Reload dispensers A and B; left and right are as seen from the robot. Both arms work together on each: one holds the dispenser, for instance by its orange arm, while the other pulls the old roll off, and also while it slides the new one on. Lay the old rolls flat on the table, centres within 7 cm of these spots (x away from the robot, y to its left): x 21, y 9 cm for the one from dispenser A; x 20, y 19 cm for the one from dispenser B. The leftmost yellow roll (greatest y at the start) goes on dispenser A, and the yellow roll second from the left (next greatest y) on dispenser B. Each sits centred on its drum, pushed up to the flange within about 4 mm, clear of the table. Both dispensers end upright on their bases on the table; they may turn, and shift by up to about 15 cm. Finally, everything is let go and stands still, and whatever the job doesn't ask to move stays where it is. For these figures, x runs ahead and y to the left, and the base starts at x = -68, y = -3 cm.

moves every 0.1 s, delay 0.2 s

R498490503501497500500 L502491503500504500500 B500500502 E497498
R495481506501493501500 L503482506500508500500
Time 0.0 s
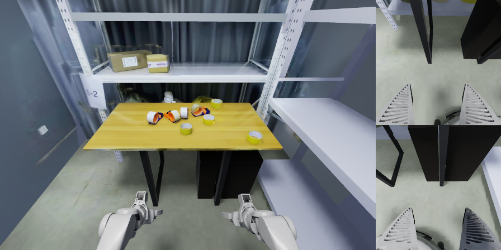C535 R563715347497587549600503501119e556607230 L450712349501587550600498502119e439607231 E500536

R492468510502488501500 L504468510500514500487
R490458513503485501500 L504459513501518501487
R490452516503484502500 L502455516501519501487
R491452516503484502500 L503455516501520501493
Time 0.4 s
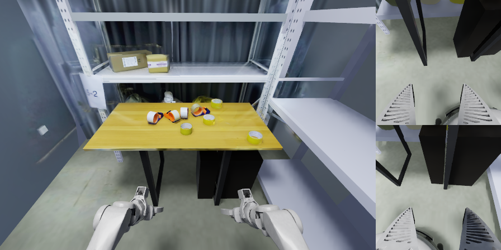C535 R559703351488586550599505515119e563608231 L454701352511587549599497484104e430605235 E500536

R492452517503483501500 L502454517501520502488
R491452516503483501500 L501454516501519502492
R492451517504484501495 L501453517501519501488
R491452517504484501495 L501453517501520501492
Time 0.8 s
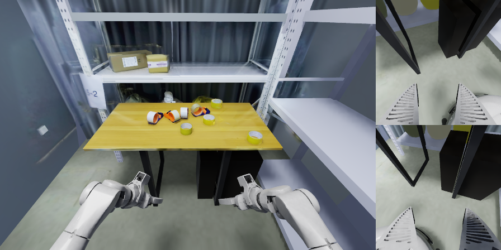C535 R554684357473583549592508538119e578607236 L457684357524586544590497457088e413597245 E500536

R491452517504483501500 L500453518501519502488
R492451517504484501500 L500452519502519502492
R492450518504484500500 L501450520502519501488
R491451518504483501500 L501450520502519501492
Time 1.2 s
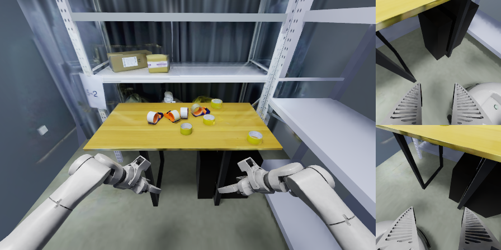C535 R550665362460580545581508558114e593602247 L460667361536587535575496433071e400583259 E500536

R492450520504484501500 L500450522503519501488
R493450520504484501500 L501450522503519501492
R492449520504484501495 L502450521502519501488
R493449520505484501495 L502448523503519501492
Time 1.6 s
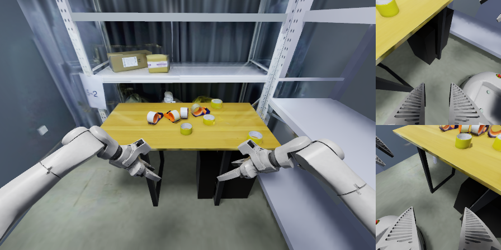C535 R544646368448577537564507576114e604593260 L463650366544587524553496415054e393567272 E500536

R493448520505484502500 L501447525503519501488e499454532
R492448520504484502500 L503447523503519500492e503455533
R492448520504485501500e512463538 L501442527504518500488
R492446522505485502500e509461537 L505445523503519500492
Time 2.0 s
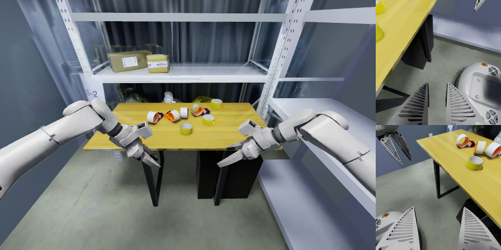C535 R540628374438574526544505590109e610582274 L465633371549587510527496404037e393551285 E500536

R498453521505488501500 L505454520503515500492
R497462517504491501500 L499453525505510499500
R498480509503496500500 L499471516504506499500
R500492505e504492503 L499482512504502500500
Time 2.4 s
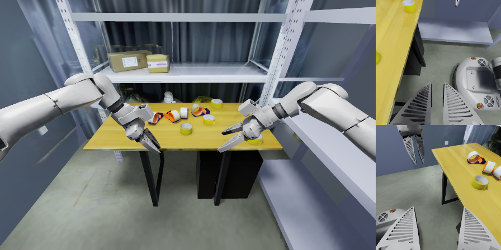C535 R537611379432572517527502596109e612572285 L467619375550587499505496400024e396535295 E500536

Re505494500 L501494503
R501499501
R500499500
hold
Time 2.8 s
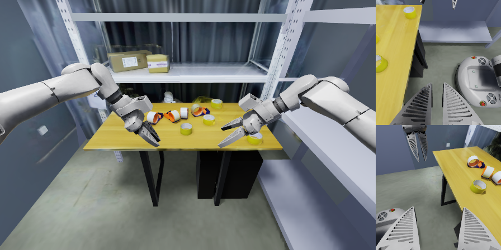C535 R537609381433572519527500596109e612569287 L467615378550586501503499400024e397530297 E500536

hold
B505500500
B510501500
B515502500
B518502500
B520503500
B521503500
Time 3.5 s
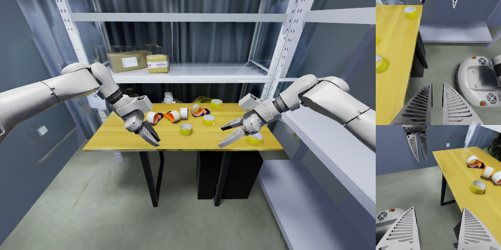C536 R537612382433572518527500596109e612572288 L467618379550587501503499400024e397533298 E500536

B521503500
B522504500
B522504500
B522504500
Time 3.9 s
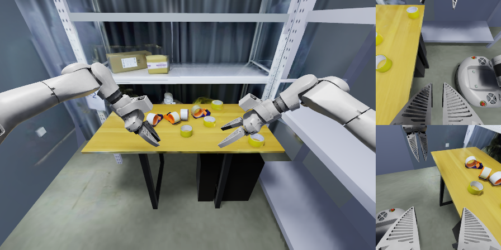C535 R532611381432572517525500597109e609571288 L463616377550587502505499400024e394531295 E500536

B522504500
B522504500
B521504500
B521504500
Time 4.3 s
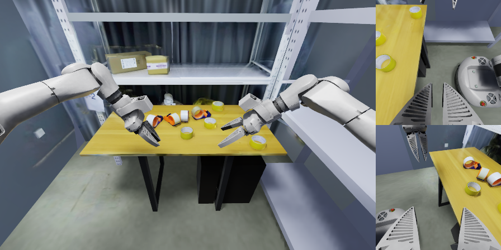C535 R533614383432572518525500597109e610574290 L464619379550587501504499400024e395534297 E500536

B521503500
B521503500
B522503500
B522504500
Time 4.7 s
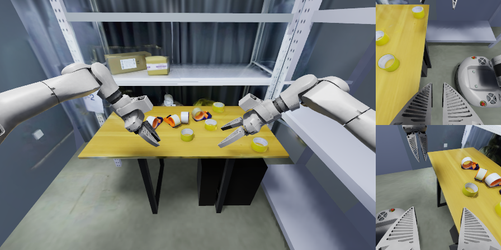C536 R534610382432572517525500597109e611570290 L465616379550587502505499400024e396531296 E500536

B522504500
B522504500
B522504500
B521504500
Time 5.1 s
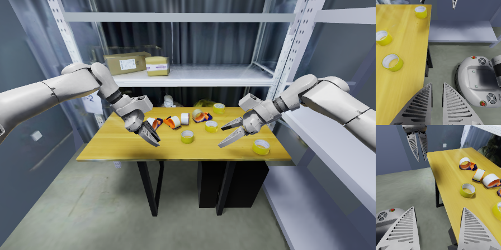C536 R535611380433572519527500596109e609571285 L465616377550587500502499400024e395532297 E500536

B521504500
B521504500
B521504500
B522504500
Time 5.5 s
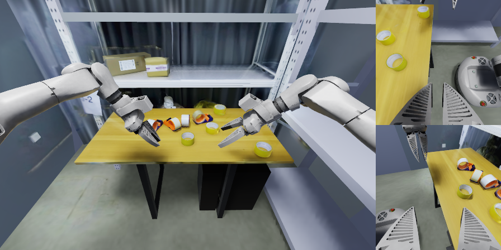C536 R536608376433572519527500596109e611568282 L466613374550587501503499400024e396529293 E500536

B522504500
B522504500
B522503500
B522503500
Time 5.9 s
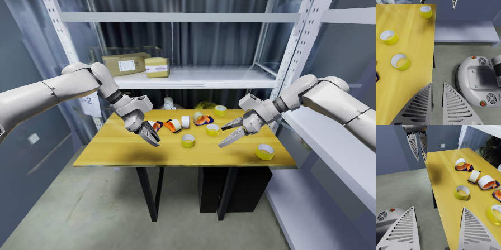C536 R535608381433572519527500596109e610568286 L466613378550587501502499400024e395529297 E500536

B521503500
B521504500
B521504500
B521504500
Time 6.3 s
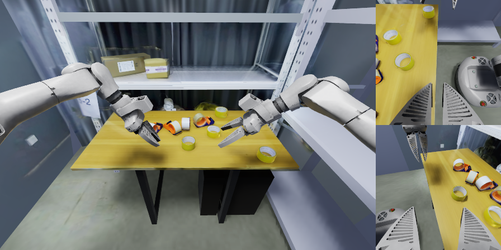C536 R539613384433572518526500596109e615573290 L470619381550587501504499400024e400534299 E500536

B522504500
B522504500
B522504500
B522504500
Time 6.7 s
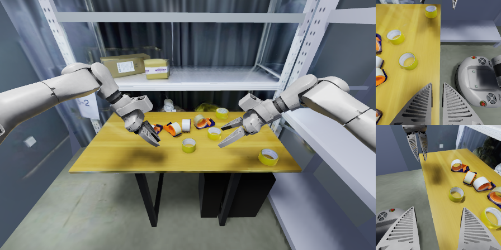C536 R538610382433572518526500596109e614570288 L469616378550587501504499400024e399531297 E500536

B522504500
B522504500
B521504500
B521503500
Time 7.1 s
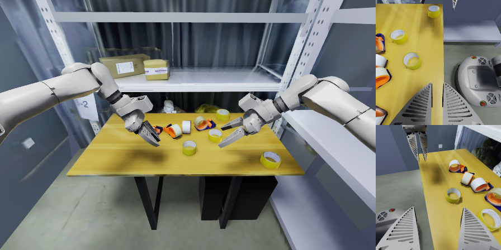C535 R536612382433572518526500597109e613572289 L467617379550587501504499400024e398533297 E500536

B521503500
B521503500
B522504500
B522504500
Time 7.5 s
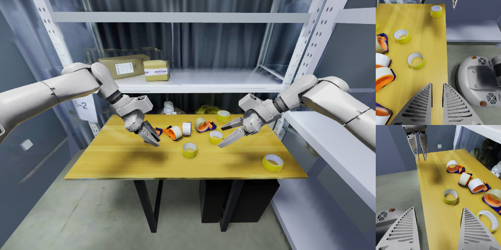C535 R536609383433572518526500597109e612569290 L466614380550587501504499400024e397529298 E500536

B522504500
B522504500
B522504500
B522504500
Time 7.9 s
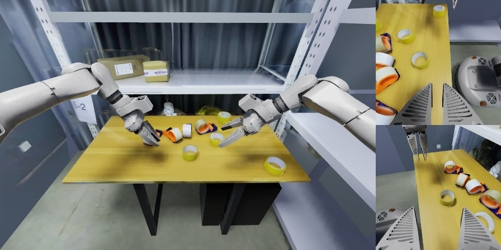C535 R536611381433572519527500596109e611570287 L467616379550587501503499400024e397531298 E500536

B521504500
B521504500
B521504500
B521504500
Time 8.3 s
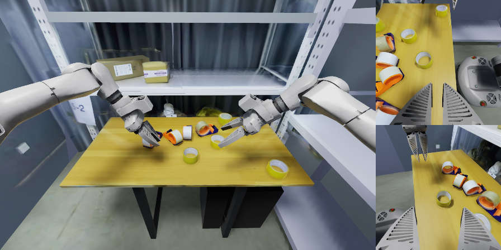C536 R536608381433572519527500596109e611568287 L466613378550587501503499400024e396529298 E500536

B522504500
B522503500
B522503500
B522503500
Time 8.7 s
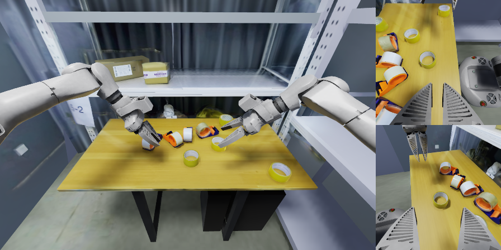C535 R536609381432572518526500597109e613569288 L467614377550587501504499400024e398529295 E500536

B522504500
B521504500
B521504500
B521504500
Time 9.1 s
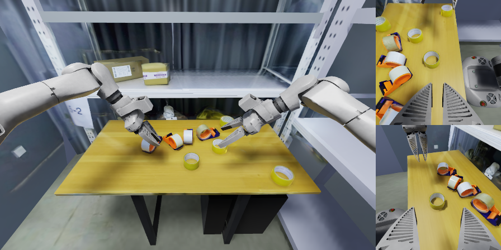C535 R535609382433572519527500596109e610568288 L465614380550587500502499400024e395529299 E500536

B521504500
B522504500
B522504500
B522504500
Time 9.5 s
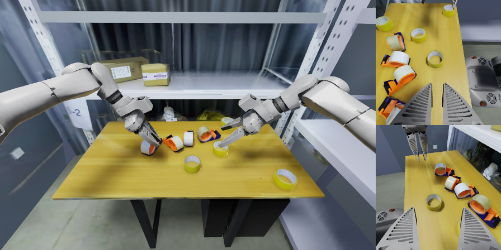C536 R535612382433572519527500596109e610572287 L466617379550587501503499400024e396532298 E500536

B522504500
B522504500
B521504500
B521503500
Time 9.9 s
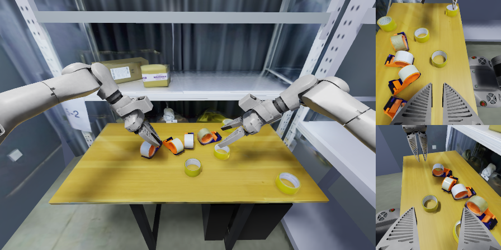C535 R535607384433572518527500596109e611567290 L466612381550587501503499400024e396528300 E500536

B521503500
B521503500
B522504500
B522504500
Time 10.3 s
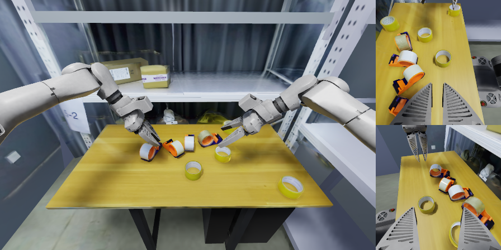C536 R539613378433572519527500596109e614573284 L470618375550587501503499400024e400534294 E500536

B522504500
B522504500
B522504500
B521504500
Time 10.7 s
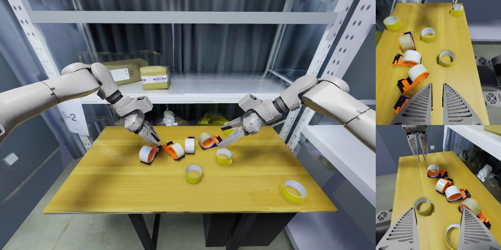C535 R536610383433572518527500596109e611570289 L466615380550587501503499400024e397531299 E500536

B521504500
B521504500
B521504500
B522504500
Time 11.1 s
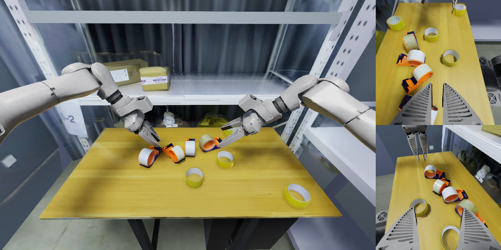C535 R535609383433572519527500596109e611569288 L466615380550587501503499400024e396530299 E500536

B522503500
B522503500
B522503500
B522504500
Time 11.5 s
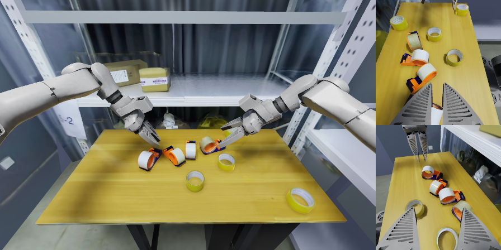C536 R534613382432572517525500597109e611573289 L465618378550587502505499400024e396534296 E500536

B522504500
B521504500
B521504500
B521504500
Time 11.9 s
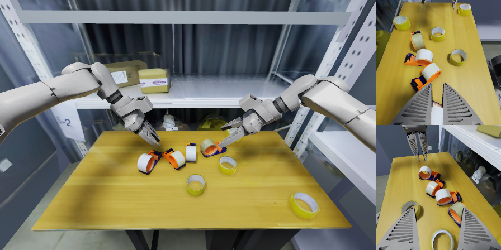C536 R537612382433572519528500596109e611572287 L467617379550587500502499400024e396533299 E500536

B521504500
B522504500
B522504500
B517503500
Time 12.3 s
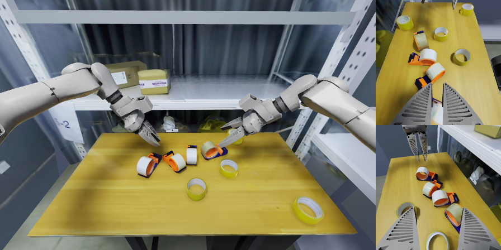C535 R536611381433572518526500597109e612571288 L467617378550587501504499400024e397532296 E500536

B512502500
B507502500
hold
hold
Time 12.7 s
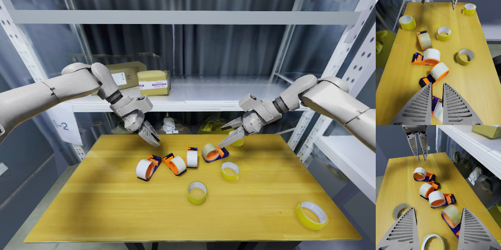C535 R537609380433572519527500596109e612568286 L468614378550587501503499400024e397529297 E500536

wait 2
L503502500500501500500e502499502
L511505500501504502500e506497507
L521507500503510505500e513494513
L530509501506515507500e519490519
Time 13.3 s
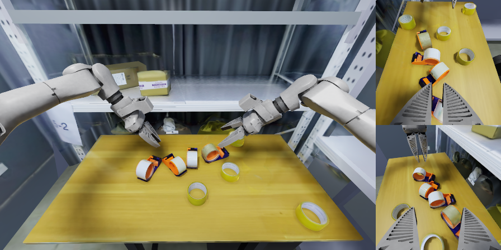C535 R537609380433572519527500596109e612568286 L469616377549587499501499400024e399528299 E500536

L535511501507518509500e525485523
L534511501509521511500e531479524
L531510502510524513500e535475524
L523509503510525515500e538471522
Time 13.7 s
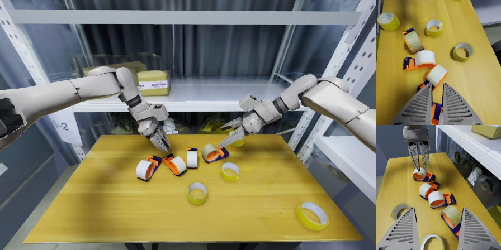C535 R537609380433572519527500596109e612568286 L480624375536593495477504403024e408524306 E500536

L513508505511524516500e539469518
L501504509511523517500e537467513
L492500511510522517500e536468509
L486498513508519516500e532471505
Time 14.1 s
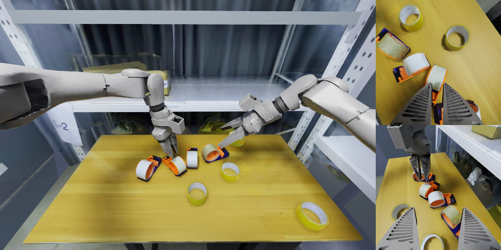C535 R537609380433572519527500596109e612568286 L484630375512599499445506417024e422513313 E500536

L482495514507515514500e527476502
L484493513506511511500e519481500
L491493509504507506500e511488499
L498496504501503502500e505494499
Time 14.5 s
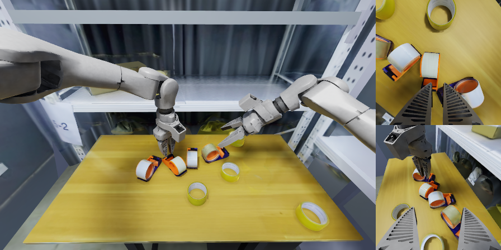C535 R537609380433572519527500596109e612568286 L476631379492599508428500430024e433505315 E500536

L500498501
hold
hold
hold
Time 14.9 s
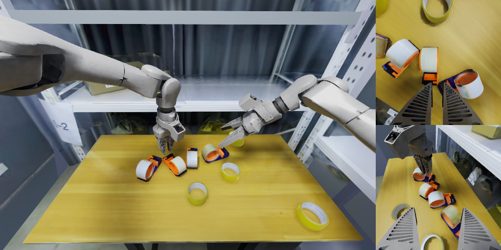C535 R537609380433572519527500596109e612568286 L475630380490599510426500432024e435502315 E500536

L499503499
L499505500
L499509501
L499513501e509500502
L499515501e511500502
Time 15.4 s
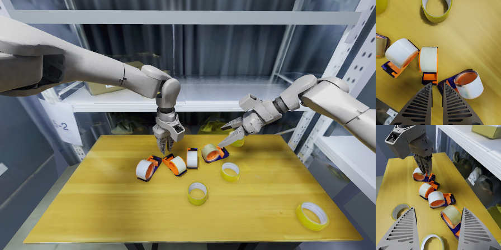C535 R537609380433572519527500596109e612568286 L475631380490599509427499432024e436503315 E500536

L502510504
L501511503
L499514501
L498515501500501500500
